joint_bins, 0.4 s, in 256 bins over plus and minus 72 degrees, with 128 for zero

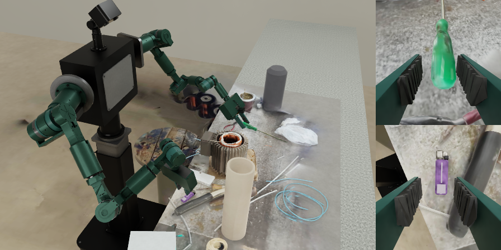R joints -56 61 68 -106 52 106 -17, 417 -221 64, 10 29 -95, 93 -36 -1, 38. L joints 69 67 -69 -99 -10 69 -27, 540 396 22, 68 -16 -72, -23 -97 0, 41. Camera 787 -1179 1086, -28 77 -56, 94 34 0

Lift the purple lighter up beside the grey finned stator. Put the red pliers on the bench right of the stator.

128 128 128 128 128 128 128 121 126 128 128 126 128 132 127 130
